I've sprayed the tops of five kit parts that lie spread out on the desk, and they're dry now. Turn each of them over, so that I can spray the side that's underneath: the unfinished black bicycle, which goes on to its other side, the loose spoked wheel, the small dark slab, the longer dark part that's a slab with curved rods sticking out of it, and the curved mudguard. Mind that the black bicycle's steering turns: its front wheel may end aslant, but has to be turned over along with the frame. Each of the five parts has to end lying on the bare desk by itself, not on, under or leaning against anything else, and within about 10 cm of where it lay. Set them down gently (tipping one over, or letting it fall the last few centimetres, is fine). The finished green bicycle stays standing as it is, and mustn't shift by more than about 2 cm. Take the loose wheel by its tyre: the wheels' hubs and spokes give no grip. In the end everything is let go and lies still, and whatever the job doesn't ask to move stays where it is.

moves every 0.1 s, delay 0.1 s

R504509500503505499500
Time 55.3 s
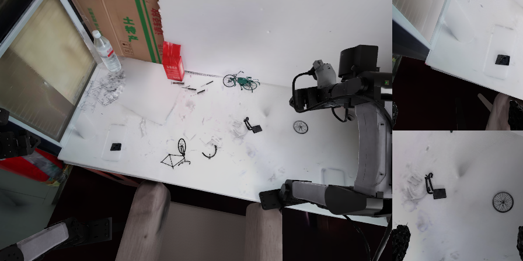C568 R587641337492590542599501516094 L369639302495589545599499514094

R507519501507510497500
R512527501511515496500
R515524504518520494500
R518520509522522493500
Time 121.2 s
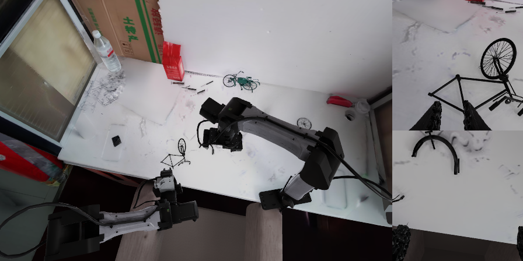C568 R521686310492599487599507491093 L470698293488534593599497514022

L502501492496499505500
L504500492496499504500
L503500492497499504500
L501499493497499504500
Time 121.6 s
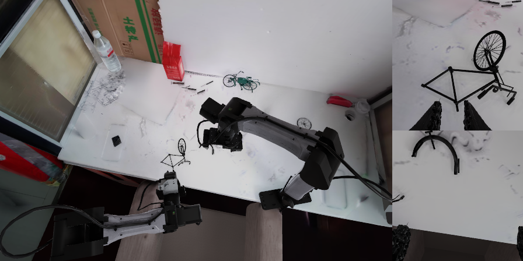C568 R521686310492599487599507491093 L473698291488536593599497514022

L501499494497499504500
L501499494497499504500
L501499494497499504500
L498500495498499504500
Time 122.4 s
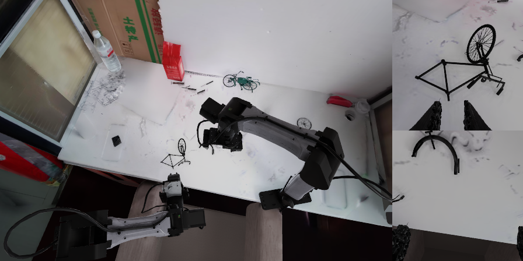C568 R521686310492599487599507491093 L475698289488538592599498513022

L495499499499499504500
L496499499499499504500
L496500500499499503500
L496500500
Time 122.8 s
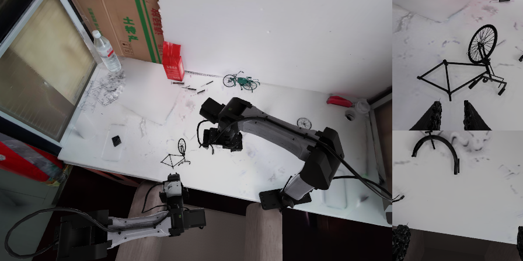C568 R521686310492599487599507491093 L475698289487538592599500514022

L497500500
hold
hold
hold
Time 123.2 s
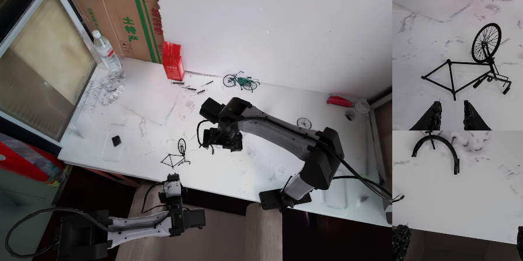C568 R521686310492599487599507491093 L474698289486538591599502515022

hold
L500507507500497500500
L498515514500494500500
L497523520500490500500
L493527524500488500500
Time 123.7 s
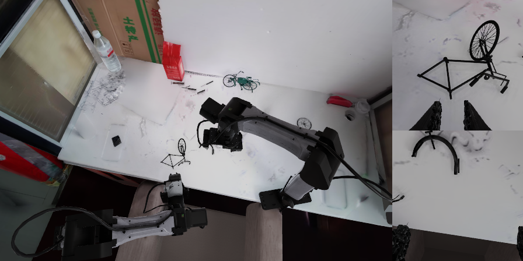C568 R521686310492599487599507491093 L475701290483538591598502517022

L492524523500488500500
L491521519500490500500
L492516513500494500500
L493513510500496500500
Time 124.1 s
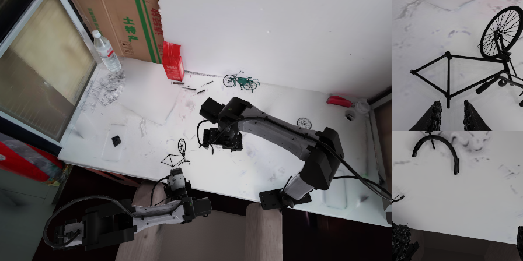C568 R521686310492599487599507491093 L474709296474538589596502527022

L494509507
L495509507
L496508506
L497507506
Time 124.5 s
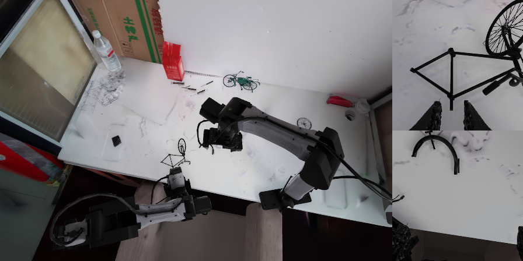C568 R521686310492599487599507491093 L473710297473538588596503528022

L497506505
L497506505
L497505505501499498492
L497505505501499498492
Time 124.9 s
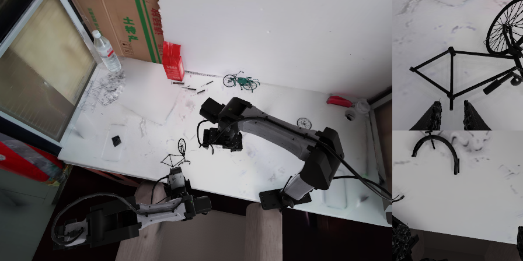C568 R521686310492599487599507491093 L474711297473538588596502528018

L496505505500499499488
L496505503500499500490
L497505501499500500493
L499505499
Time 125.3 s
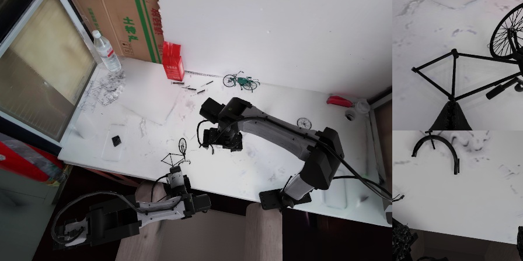C568 R521686310492599487599507491093 L473711298473536589596500529002

L499505499
L499505498
L499505498
L499498498
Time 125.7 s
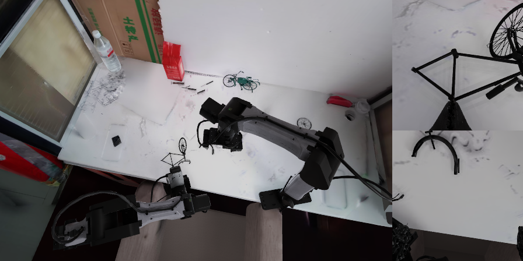C568 R521686310492599487599507491093 L473711299473536589596501529002

L499492498
L499481498
L499470498
L499471498
L499471498
L500472500
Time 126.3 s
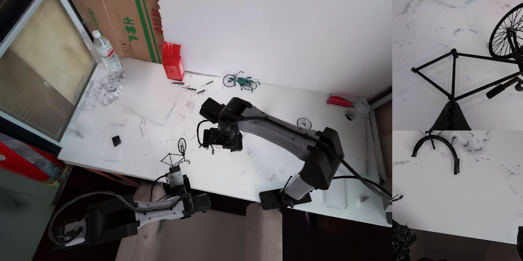C568 R521686310492599487599507491093 L472710298473539588596502529002

L501473500
L501473501
L501473501
L502474501
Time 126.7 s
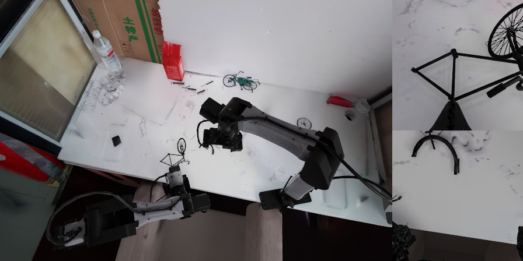C568 R521686310492599487599507491094 L472709298472540587596502529002

L502480501
L502489501
L501496501
L501498501
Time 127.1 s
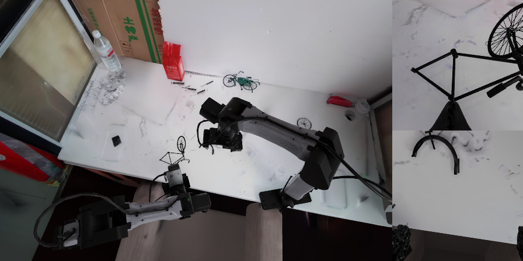C568 R521686310492599487599507491094 L472704298473540588596501529002

L502498501
L502498501
L502499501
hold
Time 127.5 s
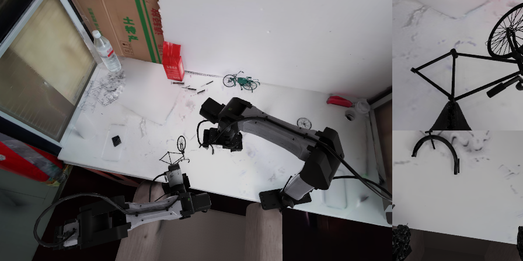C568 R521686310492599487599507491094 L472704298473539588596501529002

hold
hold
hold
L500502499
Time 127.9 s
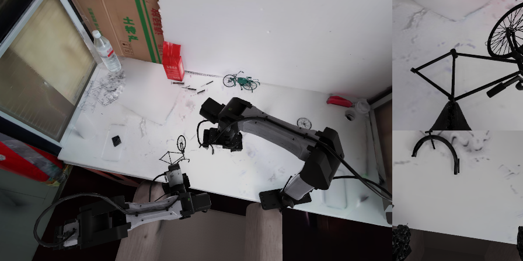C568 R521686310492599487599507491094 L472703298473538588596501529002

L500502499
L500502499
L499495501495500496498
L498488502490501493498
L498483503483502488499
L497480504478502483498
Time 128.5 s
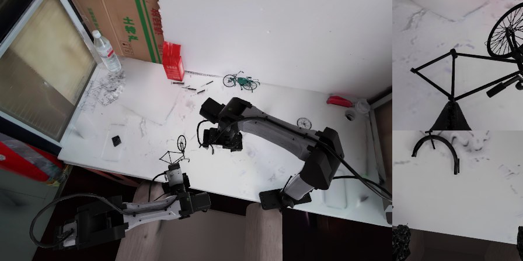C568 R521686310492599487599507491094 L472700299475543587596501528002

L499485504475503481498
L501493501474505481499
L502501498472506482498
L504503497472507482498
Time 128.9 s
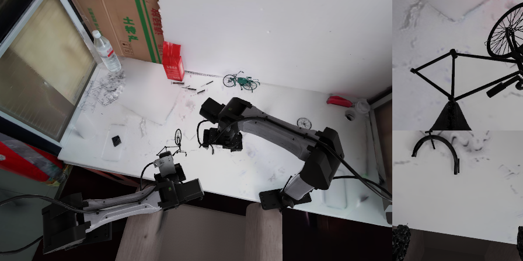C568 R521686310492599486599507491094 L469692302483562576595490529002

L506501496472507481499
L506499495472508480498
L508498494472508479499
L508498493472508478499
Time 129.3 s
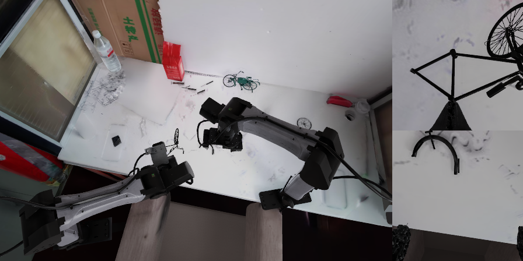C568 R521686310492599486599507491094 L467690304495580560594483530002

L510498492473508478499
L511496491473509477499
L512493491473509477499
L513490491473509476499
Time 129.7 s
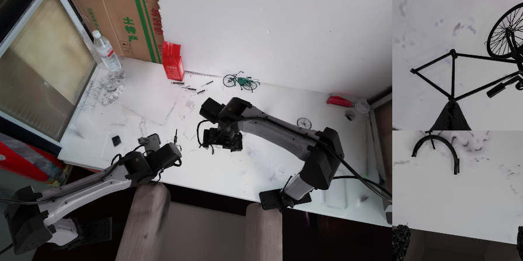C568 R521686310492599486599507491094 L466691305510591540591476534002

L515486492474509475499
L516484491474509474499
L516484490474510474499
L516486490474510474499
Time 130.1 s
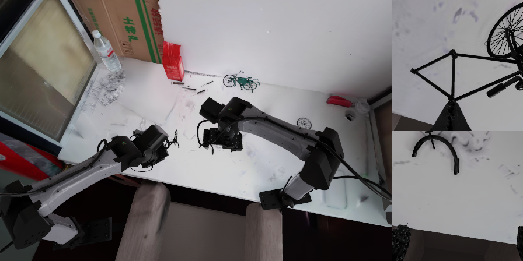C568 R521686310492599486599507491094 L464689307526595520587468538002

L516489489473510474499
L516494489472510475499
L516498489471510475499
L515499489471509475499
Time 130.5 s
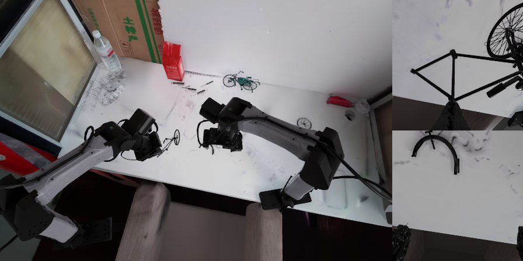C568 R521686310492599486599507491094 L464687309542591500582462543002

L514497489471509474499
L514496490472508473499
L513496491472508473499
L512497491472507473499
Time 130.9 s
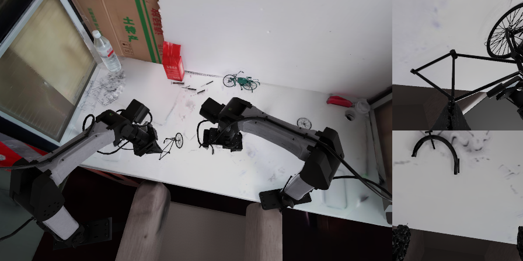C568 R521686310492599486599507491094 L463689309555580478578460549002

L512499491473506474499
L511500491475505474499
L511495490481504479499
L511494491485502481499
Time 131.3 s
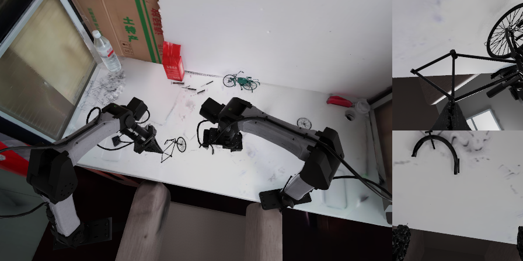C568 R521686310492599486599507491094 L463694309564567461575459553002

L511493493488501484499
L511496495489500485499
L509500497489499487499
L508501498489498487499
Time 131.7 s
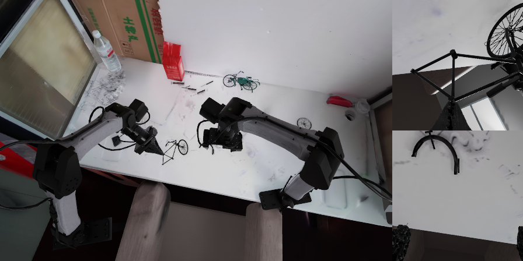C568 R521686310492599486599507491094 L464695308566562457574457552002

L508500498489498487499
L508500498489498488499
L508499497490498490499
L507498497490498491499
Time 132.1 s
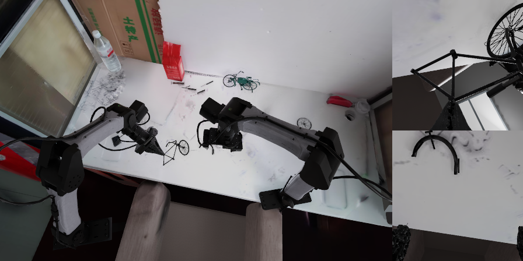C568 R521686310492599486599507491094 L465696308568558456572455553002

L506497497491498492530
L506497496491498492530
L506497497491497492519
L506495497492497492500
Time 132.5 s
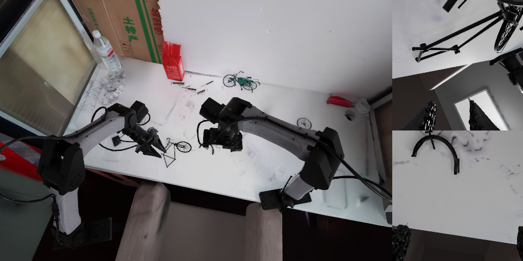C568 R521686310492599486599507491094 L465697308568557455572456554030

L506493498493498493500
L505493498495498494500
L504494498496499495500
L503495499498499496500
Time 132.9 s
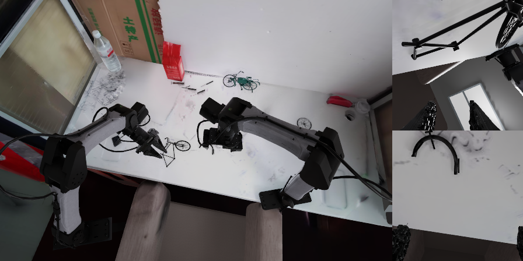C568 R521686310492599486599507491094 L466696307572551453569456557030

L502497499
hold
hold
hold
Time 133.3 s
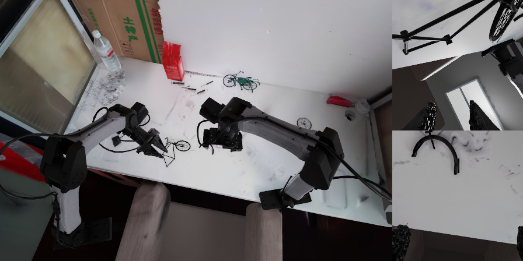C568 R521686310492599486599507491094 L466695307573549453567454558030

hold
L497492498505501504500
L494483496509501508500
L491471493514501512500
L489459492519502515500
L489450492523502517500
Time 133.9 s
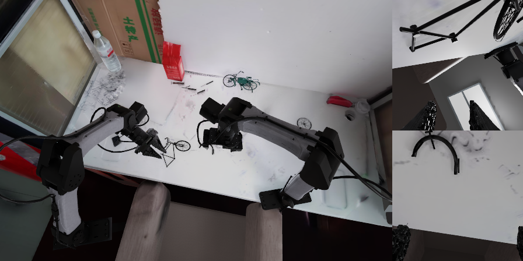C568 R521686310492599486599507491094 L464691307570556457570454555030

L489452489523502518500
L488458490521501519500
L487460493520500519500
L490471498516499514500
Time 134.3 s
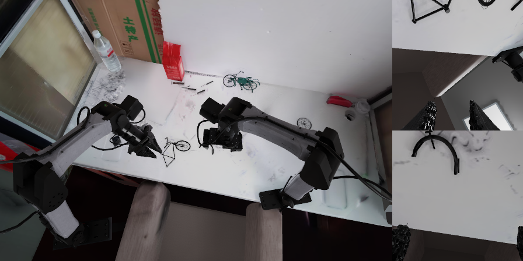C568 R521686310492599486599507491094 L462678303560572466578456544030

L492480500512499510500
L494488501508499507500
L496490502507499505500
L498488503507499504500
